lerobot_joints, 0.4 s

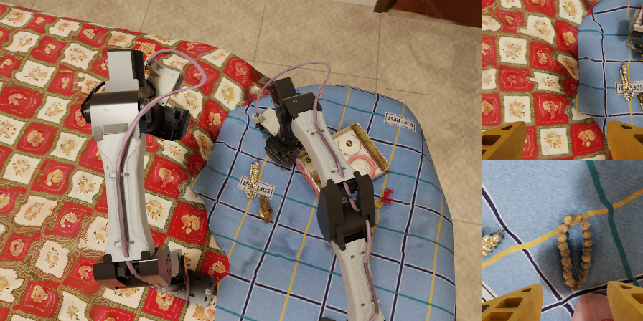R joints 36 146 133 -73 -2 -29, 406 75 53, 4 7 -100, 91 -41 1, 47. L joints 24 80 103 -86 12 22, 271 311 322, 48 -2 -88, -2 -100 1, 58. Camera -68 33 1070, 37 13 -92, 32 -95 0
{"right_j1.pos": 36.3, "right_j2.pos": 145.9, "right_j3.pos": 132.6, "right_j4.pos": -72.6, "right_j5.pos": -1.6, "right_j6.pos": -29.3, "right_grip.pos": 50, "left_j1.pos": 23.7, "left_j2.pos": 80.1, "left_j3.pos": 102.7, "left_j4.pos": -86.4, "left_j5.pos": 11.9, "left_j6.pos": 21.7, "left_grip.pos": 62}

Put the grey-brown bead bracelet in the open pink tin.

{"right_j1.pos": 36.7, "right_j2.pos": 145.2, "right_j3.pos": 128.8, "right_j4.pos": -66.9, "right_j5.pos": -1.7, "right_j6.pos": -28.3, "right_grip.pos": 51, "left_j1.pos": 23.7, "left_j2.pos": 80.1, "left_j3.pos": 102.7, "left_j4.pos": -86.4, "left_j5.pos": 11.9, "left_j6.pos": 21.7, "left_grip.pos": 61}
